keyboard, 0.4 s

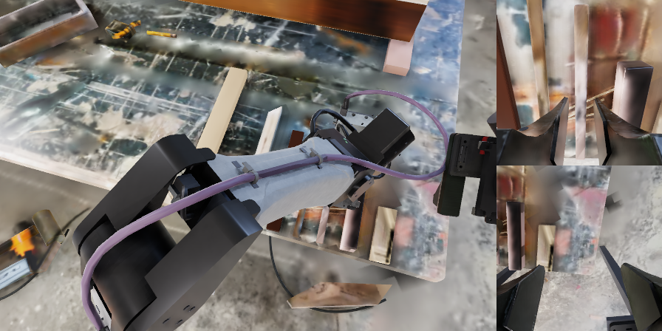R 293 467 181, 7 84 54, 99 1 -15, 85. L 126 605 252, 13 89 44, 96 0 -28, 28. Camera 624, -4 89 46, 100 4 0

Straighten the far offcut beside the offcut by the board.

L> d3 r44 w6 i4 q1 l5
